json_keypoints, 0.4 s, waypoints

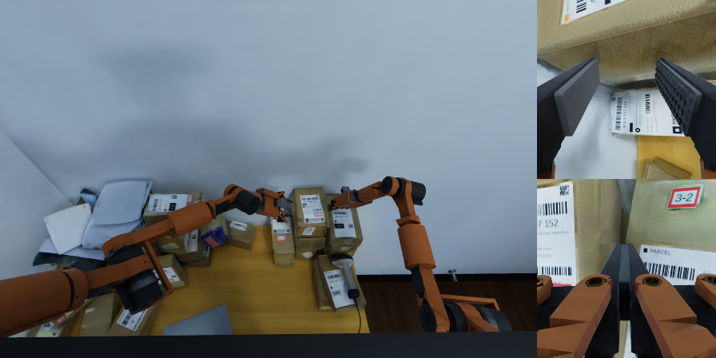R 621 -252 270, 42 22 -88, 10 -98 -19, 0. L 624 -90 256, 35 -57 -75, -91 -1 -42, 46. Base. Camera 59 1 1065, 66 -1 -75, -1 -100 0
{"right": {"points": [570.5, -277.9, 375.9, 619.8, -242.4, 271.9, 621.8, -261.9, 268.1]}, "left": {"points": [582.2, -21.4, 345.5, 593.9, -89.9, 242.3, 654.0, -89.4, 269.9]}, "base": [0.0, 0.0, 0.000]}

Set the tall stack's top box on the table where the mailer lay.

{"right": {"points": [570.1, -272.4, 371.9, 619.4, -236.8, 267.9, 621.4, -256.4, 264.1]}, "left": {"points": [582.0, -24.0, 341.2, 592.8, -92.5, 237.5, 654.7, -92.0, 266.1]}, "base": [-0.3, 0.2, 0.000]}
